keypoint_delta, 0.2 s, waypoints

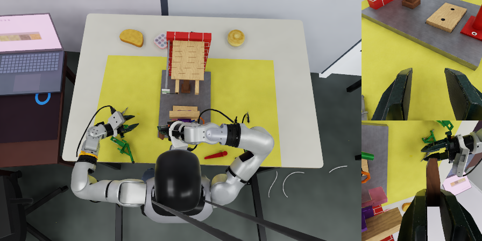R -52 772 208, -56 78 28, -83 -50 -25, 11. L -182 947 290, 78 43 46, 51 -1 -86, 34. Camera 1024, 1 96 30, 100 -1 0

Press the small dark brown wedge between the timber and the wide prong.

R520488503469477506491488504 L500500500498500504502500496
